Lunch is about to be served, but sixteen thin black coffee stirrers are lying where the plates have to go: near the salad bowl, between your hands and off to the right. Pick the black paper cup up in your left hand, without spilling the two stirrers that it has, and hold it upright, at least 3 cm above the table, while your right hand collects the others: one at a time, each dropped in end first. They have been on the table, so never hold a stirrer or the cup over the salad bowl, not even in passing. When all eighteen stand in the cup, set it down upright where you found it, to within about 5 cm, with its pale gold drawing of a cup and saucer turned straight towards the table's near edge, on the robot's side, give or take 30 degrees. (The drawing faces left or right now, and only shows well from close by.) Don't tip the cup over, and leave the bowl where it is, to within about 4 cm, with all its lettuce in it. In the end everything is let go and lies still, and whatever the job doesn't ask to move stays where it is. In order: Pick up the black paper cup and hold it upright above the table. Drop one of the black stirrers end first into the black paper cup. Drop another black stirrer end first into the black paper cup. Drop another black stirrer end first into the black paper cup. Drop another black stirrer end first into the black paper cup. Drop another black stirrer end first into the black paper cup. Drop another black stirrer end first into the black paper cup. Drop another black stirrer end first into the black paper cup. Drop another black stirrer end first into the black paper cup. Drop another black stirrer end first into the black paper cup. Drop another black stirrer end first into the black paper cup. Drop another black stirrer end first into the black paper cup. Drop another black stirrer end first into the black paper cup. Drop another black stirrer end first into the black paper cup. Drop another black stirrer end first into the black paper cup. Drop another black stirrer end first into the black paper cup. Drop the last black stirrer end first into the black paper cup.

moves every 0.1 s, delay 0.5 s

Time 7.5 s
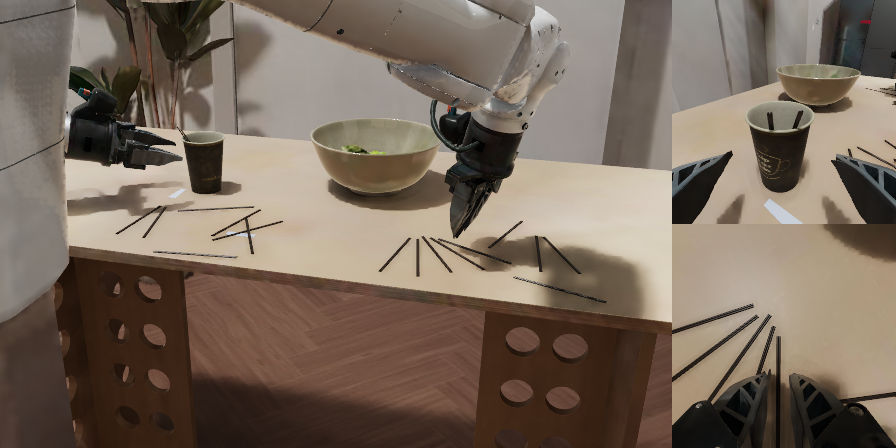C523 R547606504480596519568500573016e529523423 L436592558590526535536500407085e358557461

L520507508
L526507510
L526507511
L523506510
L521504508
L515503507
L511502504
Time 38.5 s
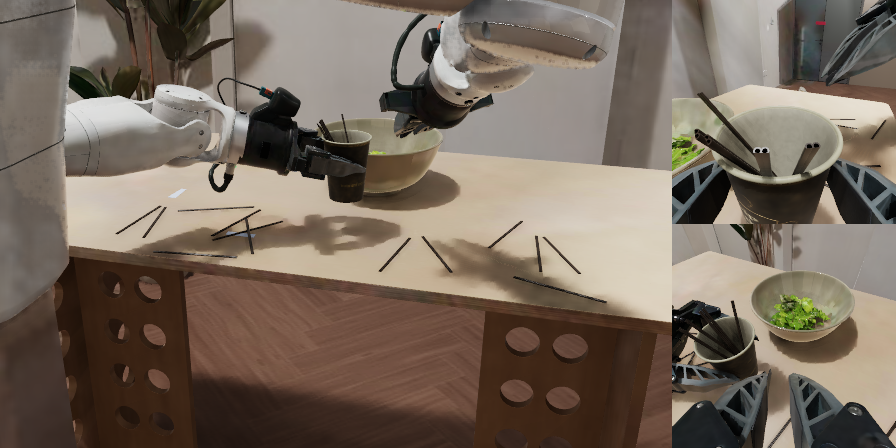C523 R528573511476562575596503528015e537508386 L511585520595526515516500401063e392559455

R501517501494501498500
R500515501495501499500
R504519498494501498500
R502521499494501499500
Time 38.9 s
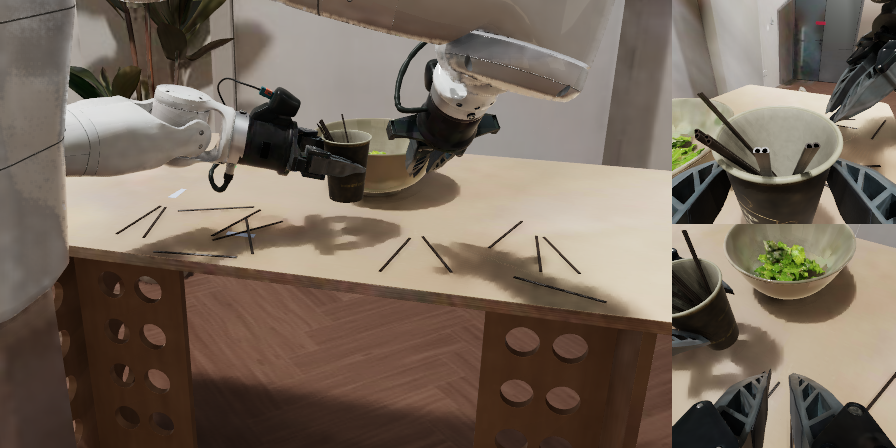C523 R533586508484578561597502524015e536514391 L511585520595526515516500401063e392559455

R500512500497500500500
R499509501498500500500
R500511500
R499512500498500499500
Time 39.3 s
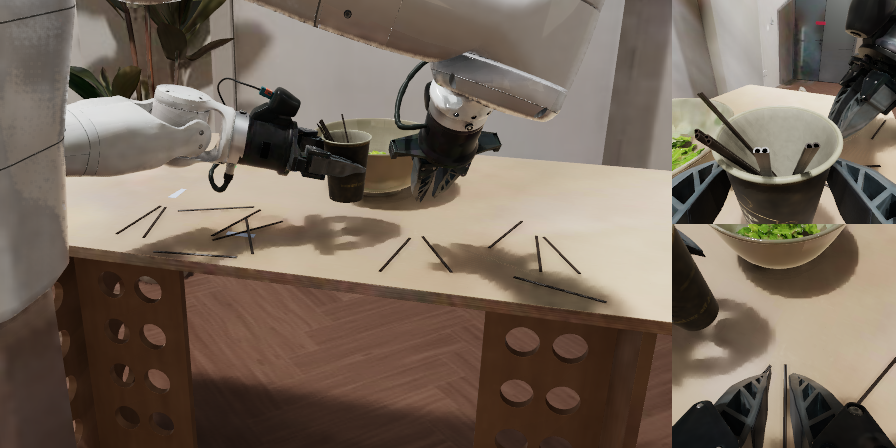C523 R535595507489585552598500521015e535519396 L511585520595526515516500401063e392559455

R500510500
R499508501
R500508500
R500509499499500500500
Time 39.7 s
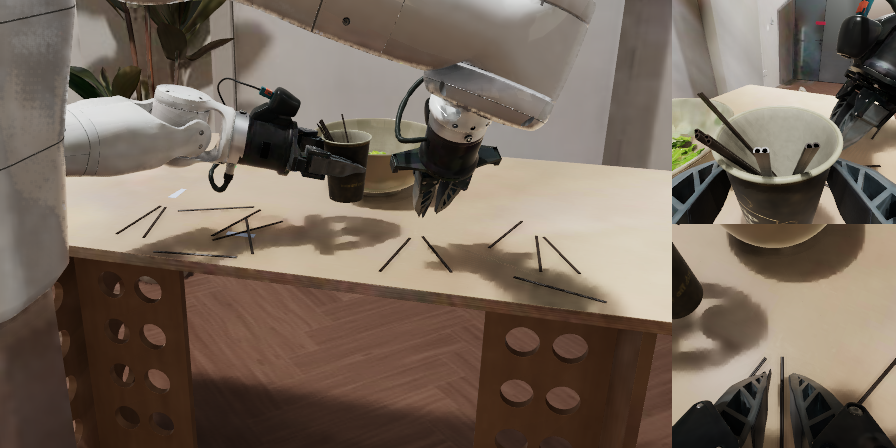C523 R536600507490587548598500521015e535521399 L511585520595526515516500401063e392559455

R500509499
R498506500
R498502500
Re502496502
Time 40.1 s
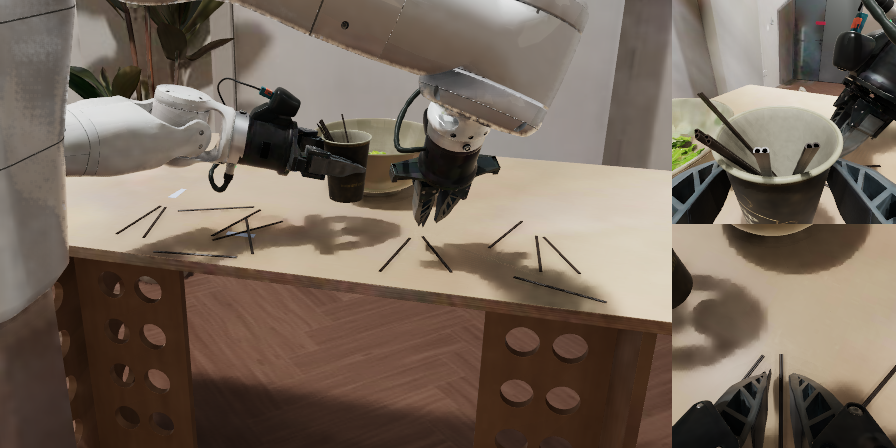C523 R536603507490588547598500520015e534523400 L511585520595526515516500401063e392559455

Re502496502
R502500501
hold
hold
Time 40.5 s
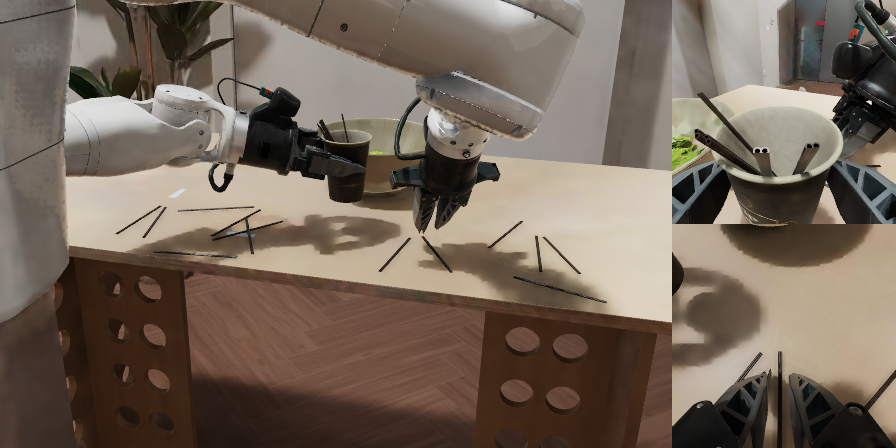C523 R537606506491588546598500520015e534523401 L511585520595526515516500401063e392559455

hold
hold
hold
hold
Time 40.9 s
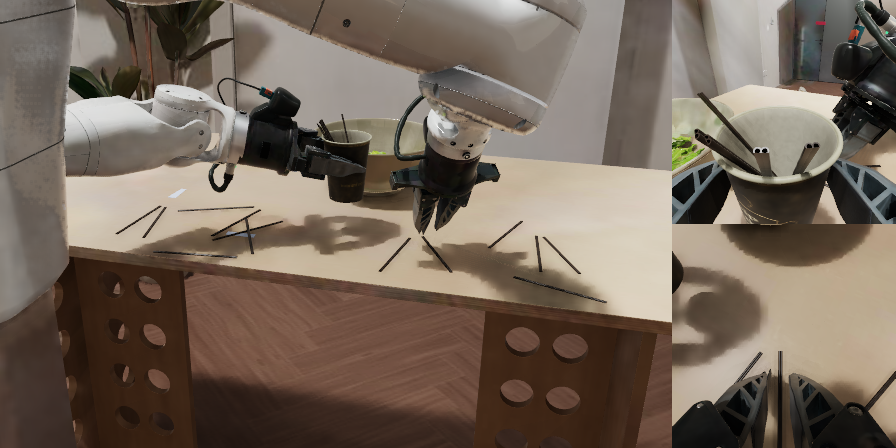C523 R537606506491588546598500520015e534523401 L511585520595526515516500401063e392559455

hold
R500506500
R499512500
R499513499
R499511498
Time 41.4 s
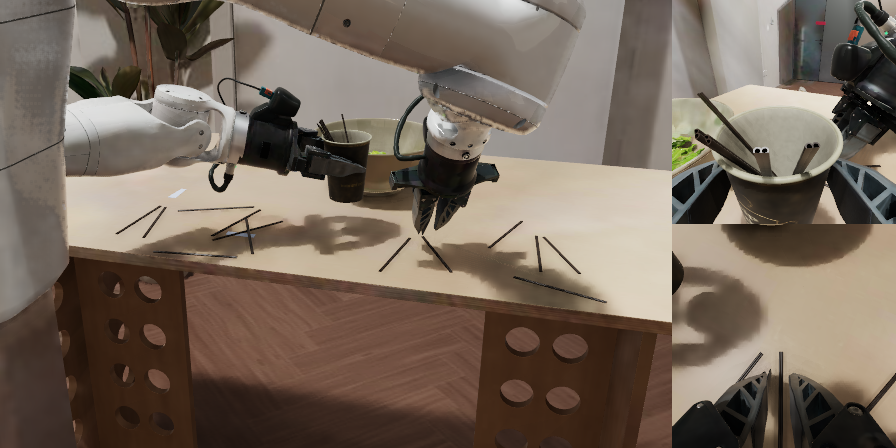C523 R536606506490588546598500520015e534523401 L511585520595526515516500401063e392559455

R500506499499500500490
R500503499499500500490
R501502499499500499495
R501502498
R501502498
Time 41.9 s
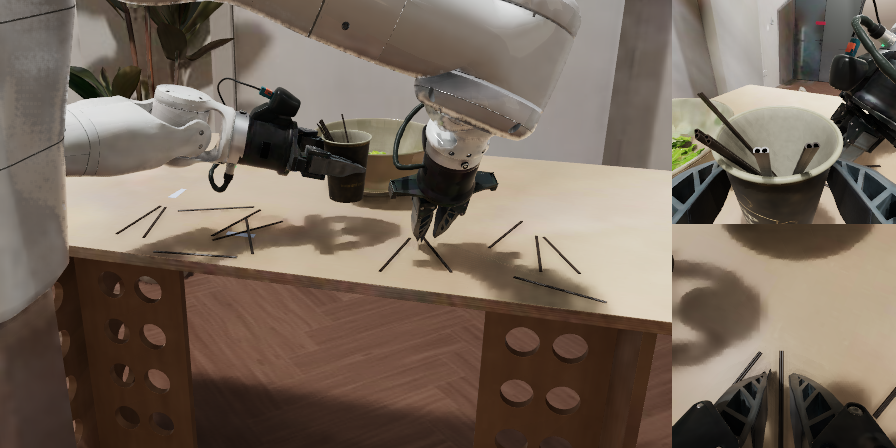C523 R536609507490588547598500520015e533524402 L511585520595526515516500401063e392559455

R500502498
R500492498
R500482498
R491464505509500502500
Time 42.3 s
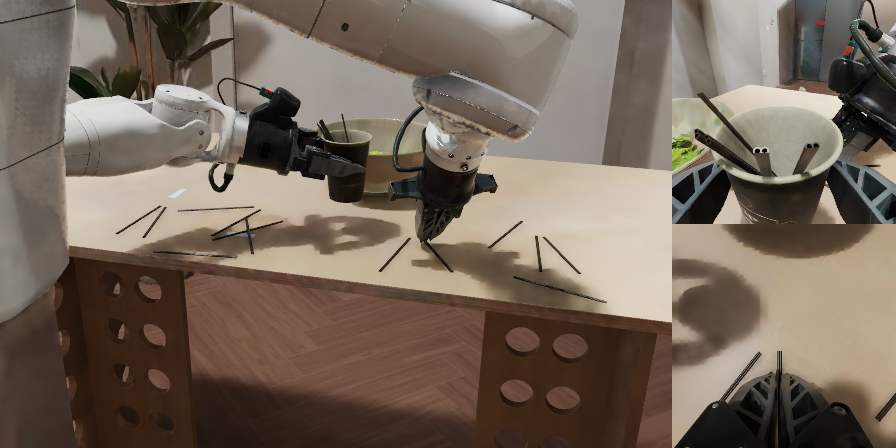C523 R536610507490588546598500520003e533524402 L511585520595526515516500401063e392559455

R482451511518500503500
R488471502511500502500
R497494496
hold
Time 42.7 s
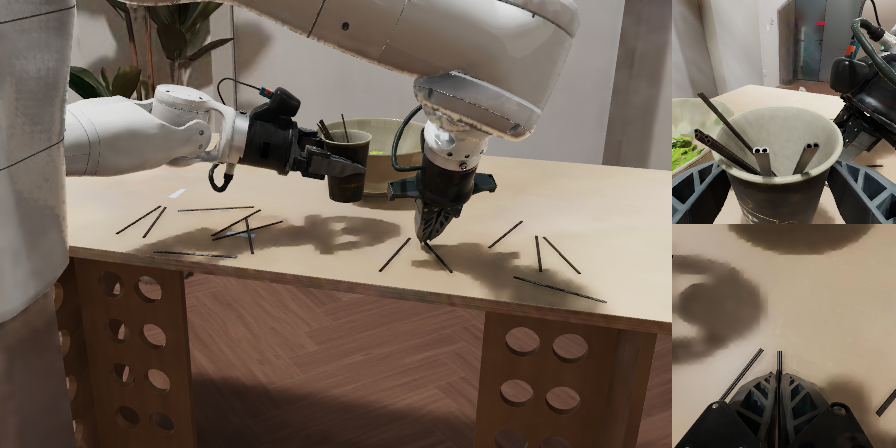C523 R536609506491589545598500521003e534523401 L511585520595526515516500401063e392559455

R501496502
R501496502
R501496502
R500497501
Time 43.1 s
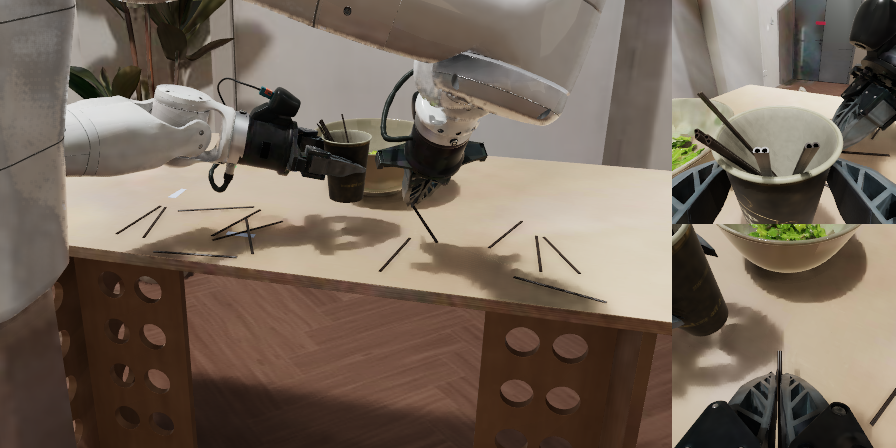C523 R531597508488581557598500521003e535519394 L511585520595526515516500401063e392559455

R500498501
hold
hold
hold
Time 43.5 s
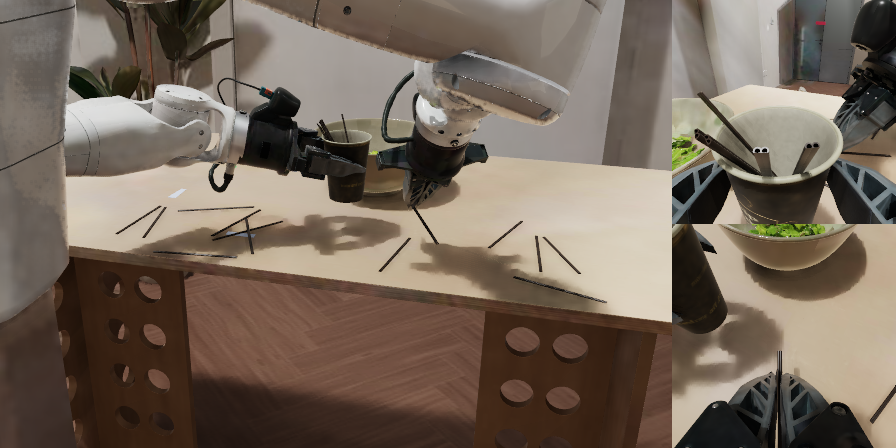C523 R531597508488581557598500520003e535519394 L511585520595526515516500401063e392559455

R495479504507497503500
R490459507514494506500
R491452506516493506500
R490454504515493506500
R489455504515493506500
R488455505516493507500
